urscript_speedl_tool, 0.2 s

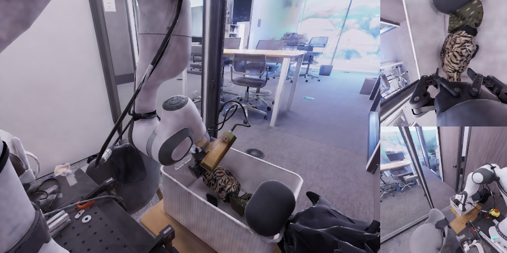R 76 446 576, 35 87 35, -62 49 -62, 87. Camera 581, 0 43 90, 100 1 0

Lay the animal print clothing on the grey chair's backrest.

speedl(in_tool([0.006, 0.006, 0.017, -0.01, 0.06, 0.09]), a=5)
rq_move(1)
